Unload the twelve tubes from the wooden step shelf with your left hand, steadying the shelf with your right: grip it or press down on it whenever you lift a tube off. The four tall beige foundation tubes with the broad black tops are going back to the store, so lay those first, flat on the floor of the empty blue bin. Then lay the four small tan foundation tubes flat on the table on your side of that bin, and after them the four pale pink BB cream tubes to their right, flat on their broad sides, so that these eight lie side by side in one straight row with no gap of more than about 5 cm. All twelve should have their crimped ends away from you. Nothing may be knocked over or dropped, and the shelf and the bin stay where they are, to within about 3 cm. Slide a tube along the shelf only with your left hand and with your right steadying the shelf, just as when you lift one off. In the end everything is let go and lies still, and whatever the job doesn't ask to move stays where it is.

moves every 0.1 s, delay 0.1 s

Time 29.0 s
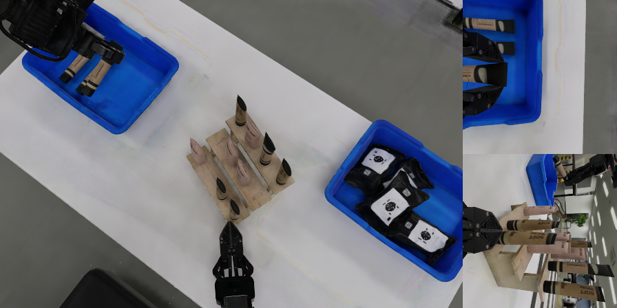C572 R497740284493518598600500507000e476696148 L433726379522594527580498440037e367655311

R499509497 L492557508498499504490
R499509497 L494547503498499503490
R500509497 L497532502
R500509497 L497524501
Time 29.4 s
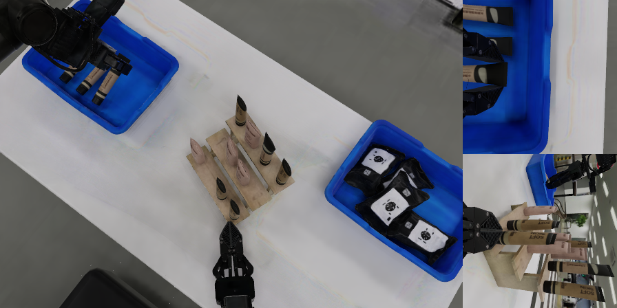C572 R497740284493518598600500507000e476696148 L431745382519595525581500441037e373657311

R499509497 L498518501500500501514
R499508497 L497518500500500501511
R500508497 L498512498499500500509
R500509497 L497507497
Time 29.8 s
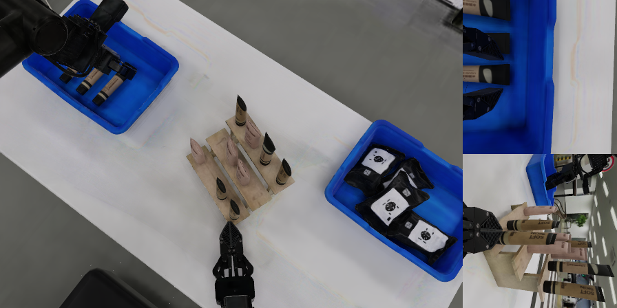C572 R497740284493518598600500507000e476696148 L432750383519595525580500441047e376658310

R499509497 L497503499
R499509497 L498503499
R500509497 L498502499
R500509497
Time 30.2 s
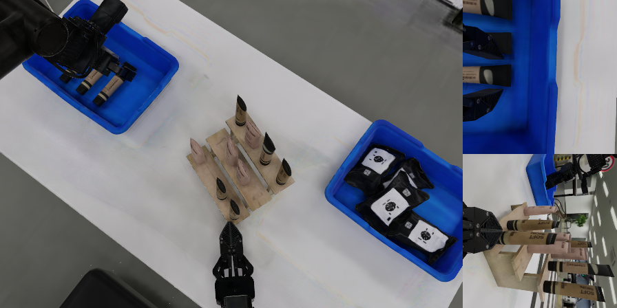C572 R497740284493518598600500507000e476696148 L431751383519595525581500441047e376658310

R499509497
R499508497
R500508497 L500488498
R500508497 L502475497501500500500
R499509497 L513458492505502495500
R499509497 L522450484508504491500
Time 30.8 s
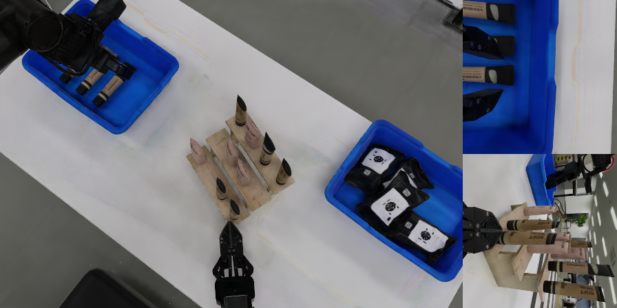C572 R497740284493518598600500507000e476696148 L433742381520594527581500441047e369658309

R500508497 L529452474512506487500
R500508497 L537456467514507484500
R499509497 L539466459515507484500
R499509497 L541469458516507483500
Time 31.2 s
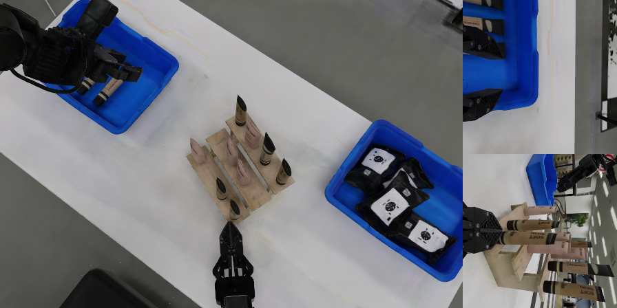C572 R497740284493518598600500507000e476696148 L446724370541581542576496435047e352663303

R500509497 L542474454515508483500
R500509497 L542476453515508483500
R499509497 L543477453515508483500e488523475
R499508497 L543478452515508483500e495527475
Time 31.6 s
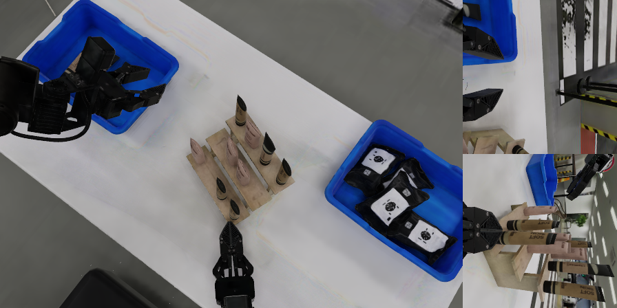C572 R497740284493518598600500507000e476696148 L462713354563556553567495426047e343669294

R500508497 L544478452514507483505
R500509497 L543479451513507484505
R499509497 L545480451512507485505
R499509497 L545481452512507485500
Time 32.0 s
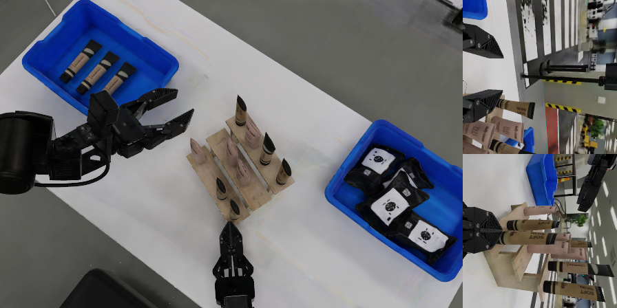C572 R497740284493518598600500507000e476696148 L480703336578528556559497419052e346680285

R500509497 L547482453511506486500
R500509497 L547486455510505488500
R499509497 L545488460508504491500
R499508497 L542491466506503493500e536520483
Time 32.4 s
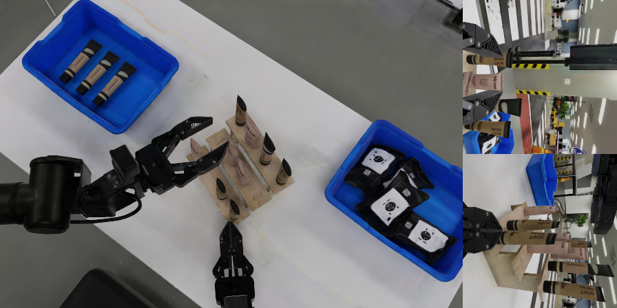C572 R497740284493518598600500507000e476696148 L498696318585505553553499415053e357690278

R500508497 L532495477503502496500e529514486
R500508497 L523499484
R499509497 L511499494
R499509497 L504498498
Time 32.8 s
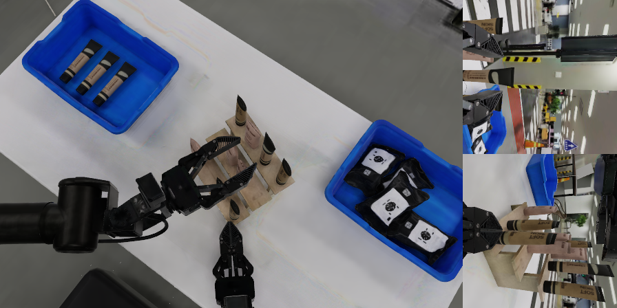C572 R497740284493518598600500507000e476696148 L508694310586500551551499414053e366694274

R500508497
R500508497
R499509497
R499509497
R500508497
R500508497
R499509497 L508502506
R499509497 L516504511
R500509497 L521504513
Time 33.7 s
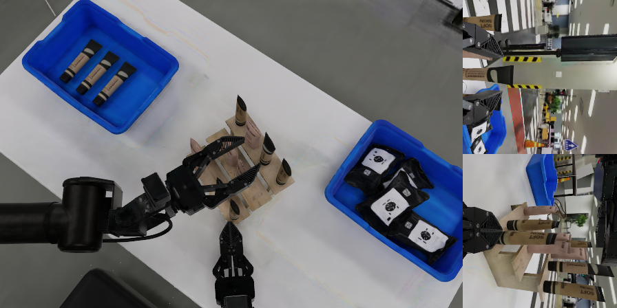C572 R497740284493518598600500507000e476696148 L511695312586501551551500414053e369695274

R500509497 L522504513
R499509497 L517503511
R499508497 L512502508
R500508497 L507501504501500499492
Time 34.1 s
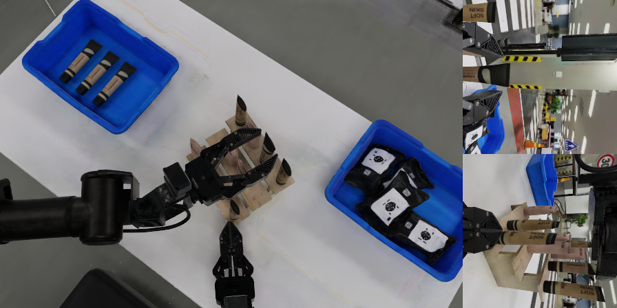C572 R497740284493518598600500507000e476696148 L517697316586501551551500414053e376695275

R500508497 L504499502500500499492
R499509497 L502500499500500500484
R499509497 L502499498500500500484
R500509497 L501498498500500500484
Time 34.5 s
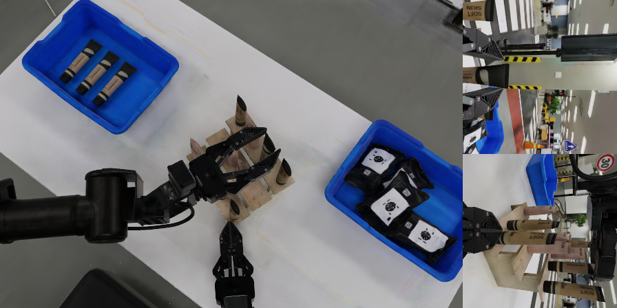C572 R497740284493518598600500507000e476696148 L518697317586500552552500414038e378695275

R500509497 L501498499500500500484
R499509497 L501490499500501499484
R499508497 L501482499500501499492e498495510
R500508497 L500484500500500499492e499495509
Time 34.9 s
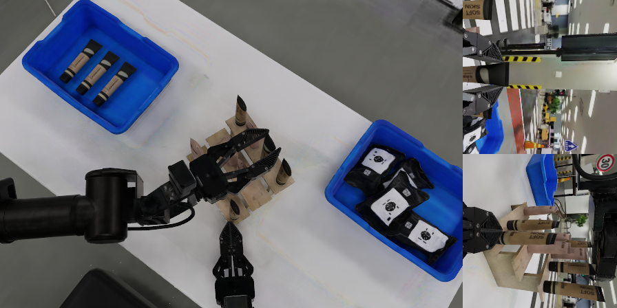C572 R497740284493518598600500507000e476696148 L518695317586500551551500414037e378694276

R500508497 L500491499500500500492
R499508497 L500499498
R499508497 L500498499
R500508497
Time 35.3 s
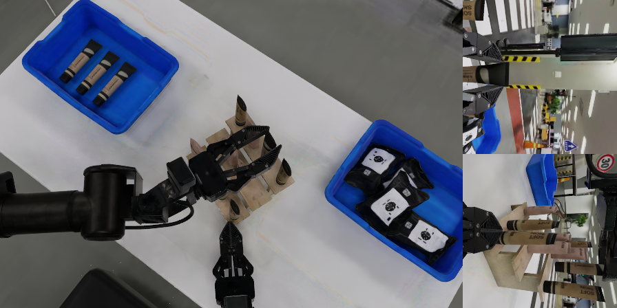C572 R497740284493518598600500507000e476696148 L518693317586500551551500414037e377693278

R500509497
R499509497
R499509497
R500509497
R500509497
R499509497 L496489498
R499508497 L493478496
R500508497 L484458495500500500490
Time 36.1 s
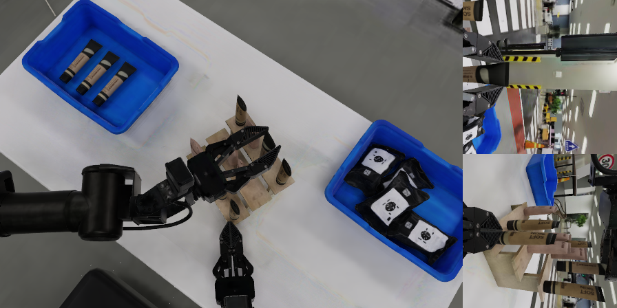C572 R497740284493518598600500507000e476696148 L517689316586501551551500414037e375692279

R500509497 L477447495499499501490
R499509497 L470444500497498502490
R499509497 L466451504495498504490
R500509497 L461468515493497507490
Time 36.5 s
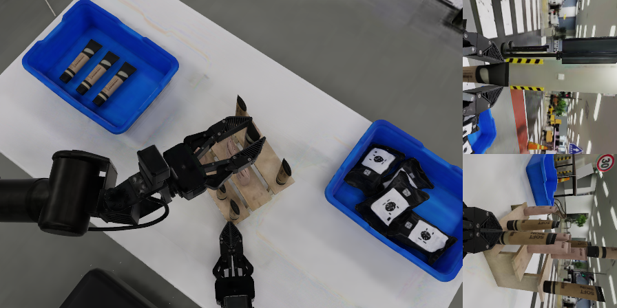C572 R497740284493518598600500507000e476696148 L506672315584510553553498415037e370689284

R500509497 L459479521492496509490
R499509497 L454498532490494512490e491492508
R499508497 L452509538488493514490e492492508
R500508497 L452522543486492515490
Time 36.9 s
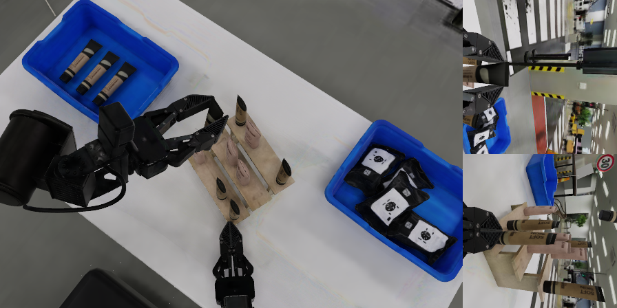C572 R497740284493518598600500507000e476696148 L488672325577534554559495419037e365684290

R500508497 L455527546487493515490
R499508497 L456532546486493515490
R499508497 L457534544486492515490
R500509497 L458535543486492516490
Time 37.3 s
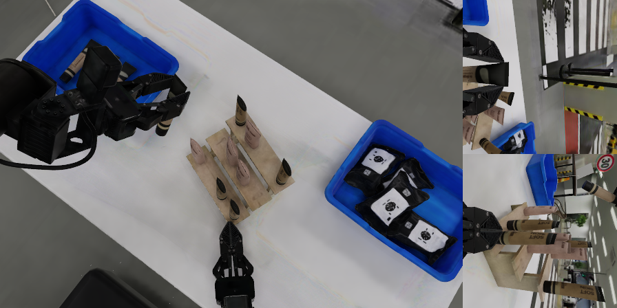C572 R497740284493518598600500507000e476696148 L471685341562560550567493426037e363677296

R500509497 L459537542485493516490
R499509497 L461540541486493516490
R499509497 L462544539486493516490
R500509497 L466549534486494514490
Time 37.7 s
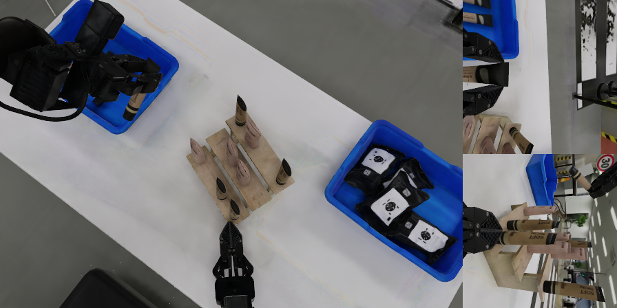C572 R497740284493518598600500507000e476696148 L456701356542581541574496433037e363668303

R500509497 L468552533487494513490e510477516
R500509497 L473558528489495512490e512481513
R499508497 L475560527491495511490
R499508497 L484562518492497508490
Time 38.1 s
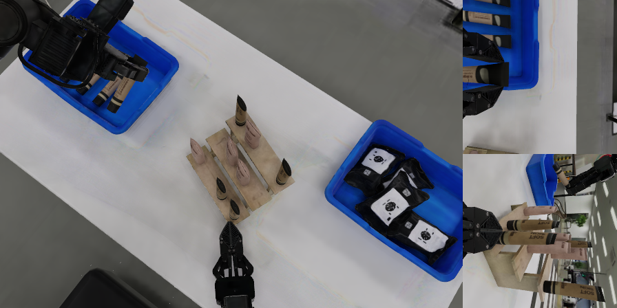C572 R497740284493518598600500507000e476696148 L445723369525592530579499439037e369662308

R500508497 L490561513494497506490
R500508497 L494550508497498504490
R499509497 L497540505498499502490
R499509497 L499528504
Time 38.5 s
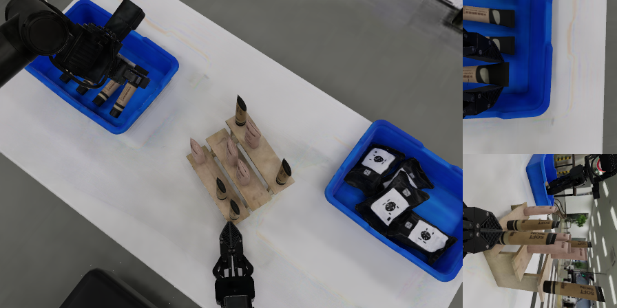C572 R497740284493518598600500507000e476696148 L443744373519595526580500440037e376662308

R500509497 L499522502
R500509497 L499517501499500501514
R500509497 L498516500499500501511
R499508497 L499509500500499501508
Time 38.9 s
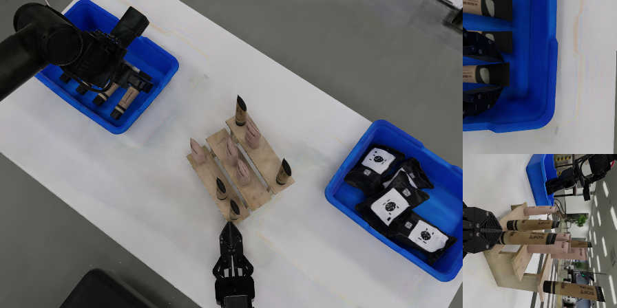C572 R497740284493518598600500507000e476696148 L443751374519595525580500440045e379662308

R499508497 L498504500
R500508497 L500502499
R500508497 L499502499
R499509497
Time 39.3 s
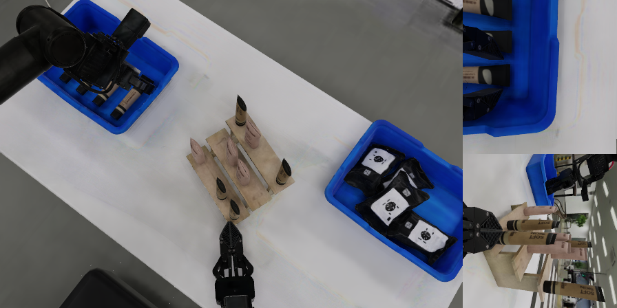C572 R497740284493518598600500507000e476696148 L443752374518595525581500441046e379662308

R499509497
R500509497
R500509497
R499508497
R499508497 L500487499
R500508497 L500474499
R500509497 L503454494503502497500
R499509497 L505441488505503494500
R499509497 L508445476508504491500
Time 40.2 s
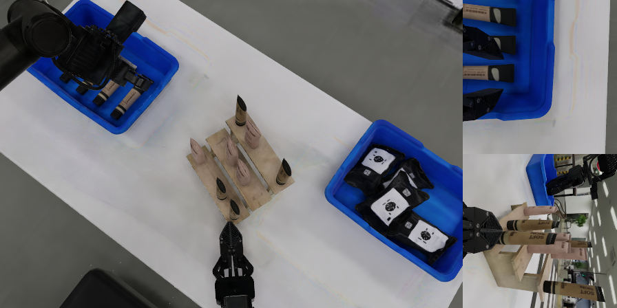C572 R497740284493518598600500507000e476696148 L443736371521594527580499440046e371663307

R500509497 L510454466510505490500
R500509497 L513471451513507487500
R499509497 L516479445516508484500e439516467
R499509497 L519493436516509484500e442515461
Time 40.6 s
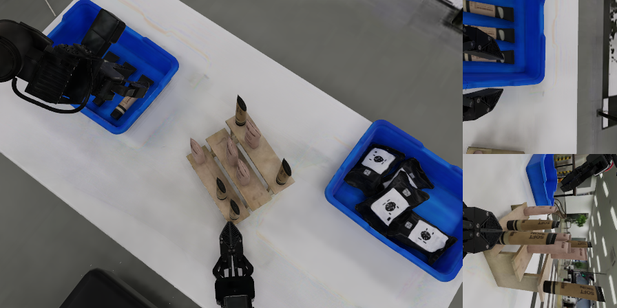C572 R497740284493518598600500507000e476696148 L448721355541581542576496435046e352669298

R500509497 L522499434516510484500
R500508497 L526507433516510483500
R500508497 L528510435516509482500
R499508497 L532515434514510483495
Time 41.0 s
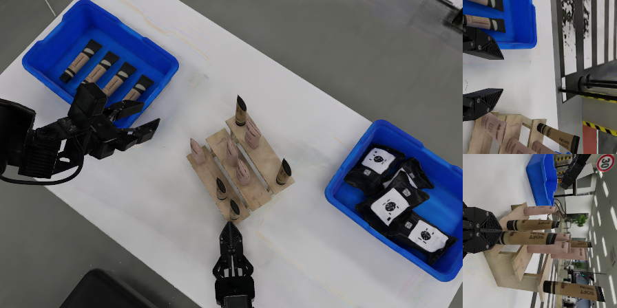C572 R497740284493518598600500507000e476696148 L458720334564554555566497425046e337677282

R499508497 L534517436513510484495
R500508497 L537518440512508485500
R500508497 L539520441511507486500
R500508497 L537517447508506490500
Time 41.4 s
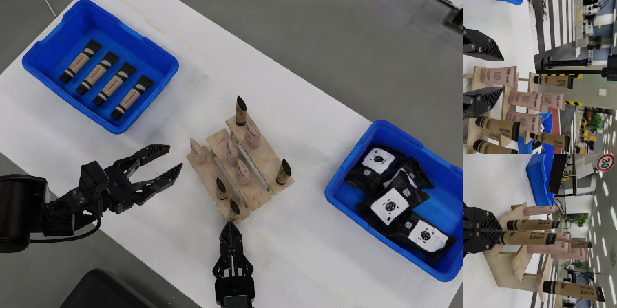C572 R497740284493518598600500507000e476696148 L473723311580525555557499418042e338687267

R499509497 L532515453505504494500
R499509497 L524507467503502497500e520516478
R500509497 L517504475e514511483
R500509497 L507502488
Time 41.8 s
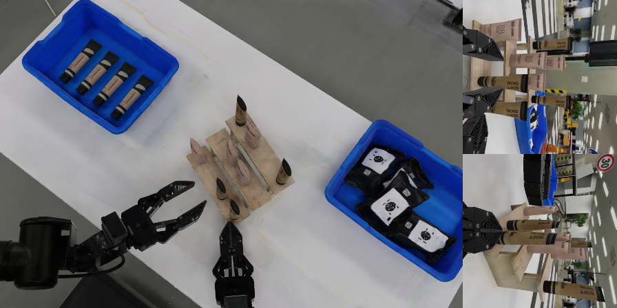C572 R497740284493518598600500507000e476696148 L483727296583518553554500416042e346695258

R500509497 L503501495
R499509497
R499508497
R500508497
R500508497
R500508497
R499508497
R499509497
R500509497 L508503505
R500509497 L517506509
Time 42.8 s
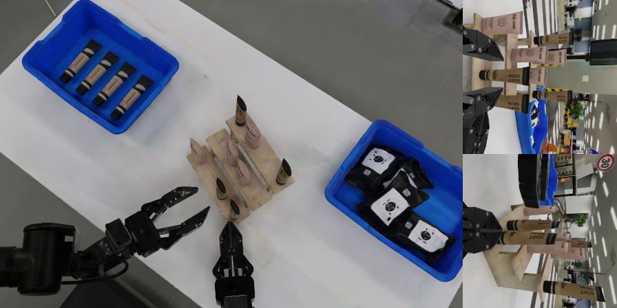C572 R497740284493518598600500507000e476696148 L485728296583518553554500416042e349696257

R500509497 L521508512
R499509497 L521509513
R499508497 L516507511
R500508497 L512504508
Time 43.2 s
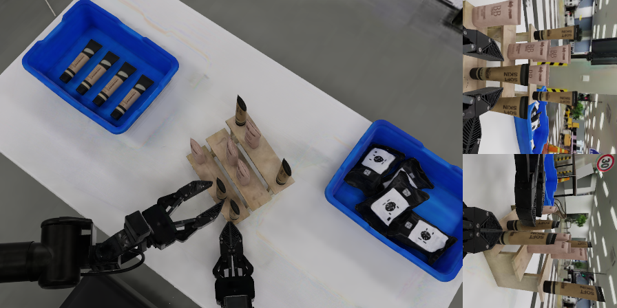C572 R497740284493518598600500507000e476696148 L493731300583518553554500416042e355698257

R500508497 L506503505500500499494
R499509497 L503501502500500499494
R499508497 L501501501500500500488
R500508497 L501499500500500500488
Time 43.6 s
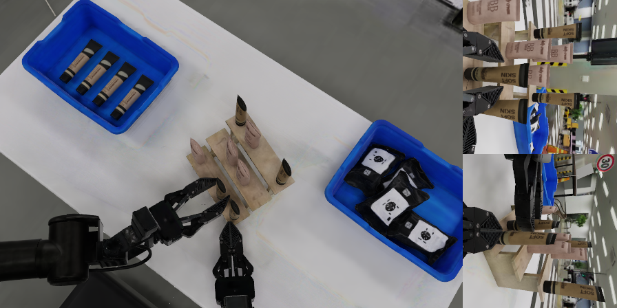C572 R497740284493518598600500507000e476696148 L494731301583517553554500416035e358699258

R500508497 L500499500500500500488
R499509497 L500499500500500500488
R499509497 L500490500500500500488
R500508497 L500482500500500499488
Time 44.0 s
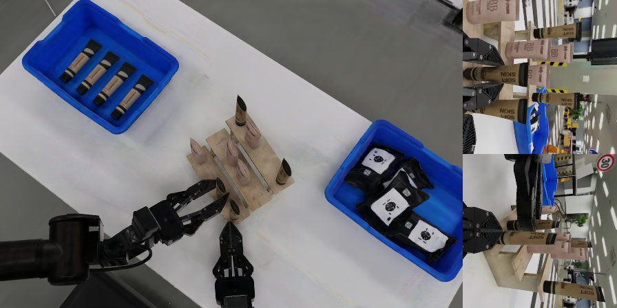C572 R497740284493518598600500507000e476696148 L494731301583518553554500416026e358699258

R500508497 L500485500500500499494
R499508497 L499495501500500500494
R499508497 L499500501500500500494
R500508497 L499499501500500500504
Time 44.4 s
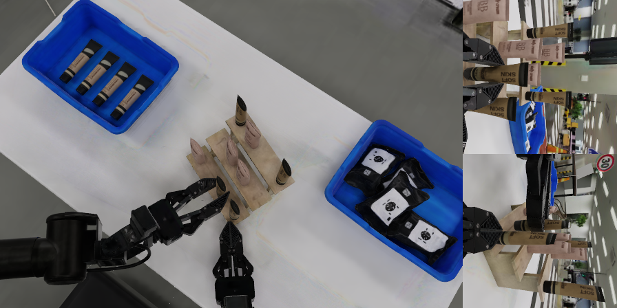C572 R497740284493518598600500507000e476696148 L495727301583517553554500416026e357698259

R500508497
R499509497
R499509497
R500509497
R500509497
R500509497 L489501501497499503500
R499509497 L478501501494498506500
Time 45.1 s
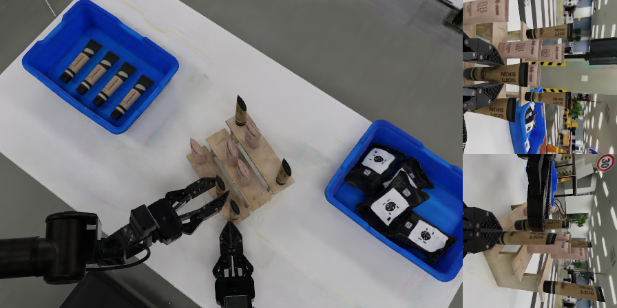C572 R497740284493518598600500507000e476696148 L493728301583520553554499416026e354697259

R499508497 L461499504490496511500
R500508497 L450499506486495514500
R500508497 L443496510485495516500
R500508497 L441497513484495517500
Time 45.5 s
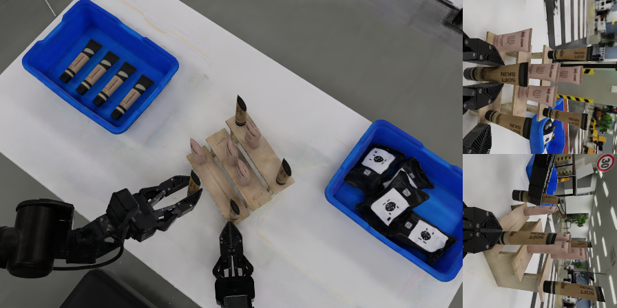C572 R497740284493518598600500507000e476696148 L473730303572547551560495420026e344692262

R499508497 L441497518484494518500
R499508497 L441498522484493518500e493492510
R500509497 L442498526485494517500e500494514
R500509497 L442500529485493517500
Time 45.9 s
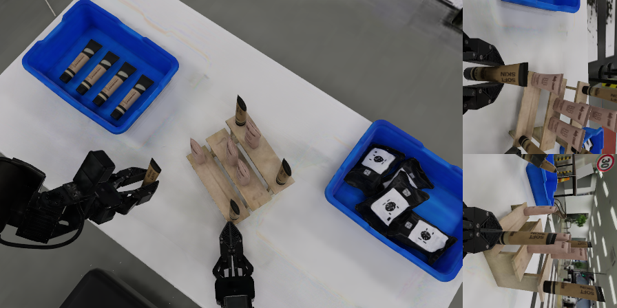C572 R497740284493518598600500507000e476696148 L449732308552576539567492426026e338686269

R499509497 L440503534486493518500
R499508497 L440505535486493517500
R500508497 L438506536487494516500
R500509497 L437508535488494515500
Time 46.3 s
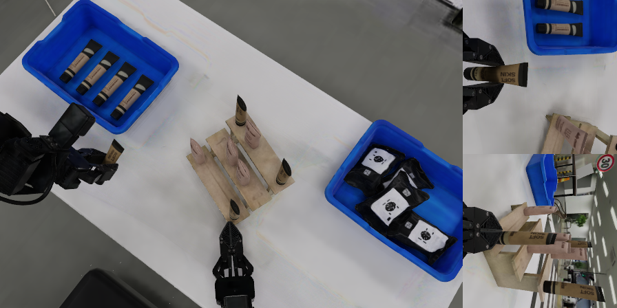C572 R497740284493518598600500507000e476696148 L425734319529593523574494433026e336677280

R499509497 L436509534489495514500e482454530
R499509497 L436510532490496512500e485455526
R500509497 L435511533492496511500
R500509497 L436513530492496509500
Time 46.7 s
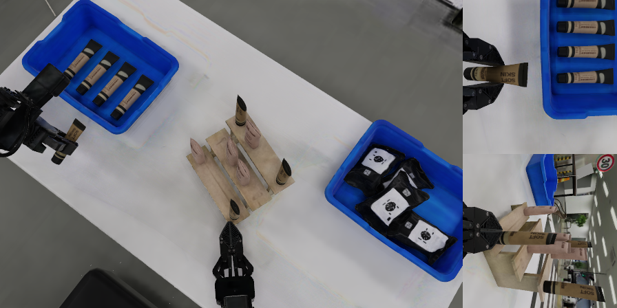C572 R497740284493518598600500507000e476696148 L400737332511599510578498438027e331663290

R500509497 L441516529494497507500
R499508497 L446518528496497505500e498484508
R499508497 L463519521497498503500e498485507
R500508497 L470518517499499503500
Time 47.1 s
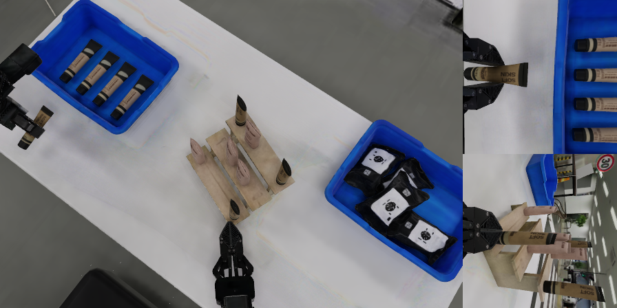C572 R497740284493518598600500507000e476696148 L379744343503600504580500440027e330658293

R500508497 L486519507
R500509497 L491516504
R499509497 L497514501499499501514e501493504
R499509497 L498511501500499501513e501490506
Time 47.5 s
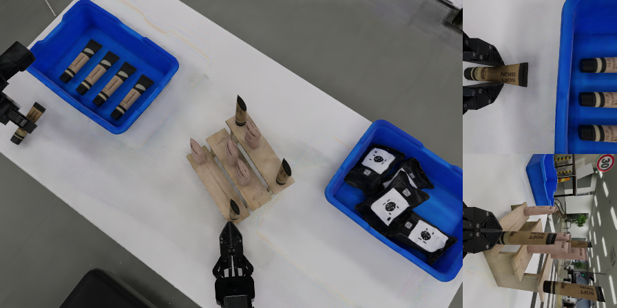C572 R497740284493518598600500507000e476696148 L376751345503600503581499441028e331657294

R500509497 L497506502500500501510
R500508497 L498502500
R500508497
R499509497
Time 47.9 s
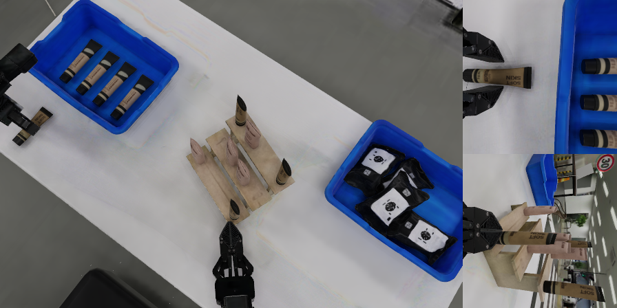C572 R497740284493518598600500507000e476696148 L375752346502600503581500441038e331655295

R499509497
R500509497
R500508497
R500508497
R500509497
R499509497
R499508497 L504490498
R500508497 L509480496
R500508497 L527474490502501498500
R499509497 L542473482504502496500e493487500
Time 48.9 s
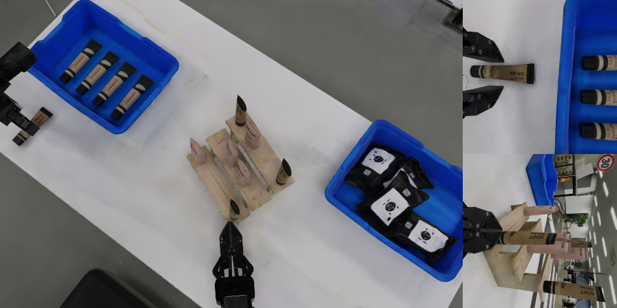C572 R497740284493518598600500507000e476696148 L380746343502600504581500441038e330653295

R499509497 L552479474505503495500e493489499
R500509497 L554483471506503495500
R500508497 L560487467506504492500
R500509497 L560489466507504491500
